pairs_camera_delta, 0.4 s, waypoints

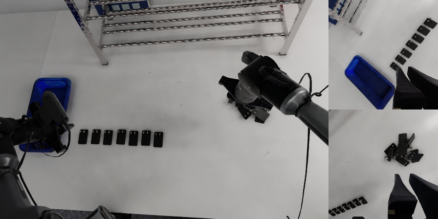R 215 -28 744, 11 19 97, 84 51 -20, 26. L -270 39 736, 33 -6 94, 57 81 -14, 18. Camera 823, -14 -39 -91

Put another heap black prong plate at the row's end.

R: position x=+36 y=+9 z=-9 rotation rx=-2.0 ry=-1.5 rz=+5.2 grip=+1 | L: position x=+0 y=+0 z=+0 rotation rx=-0.1 ry=+0.1 rz=+0.1 grip=+1
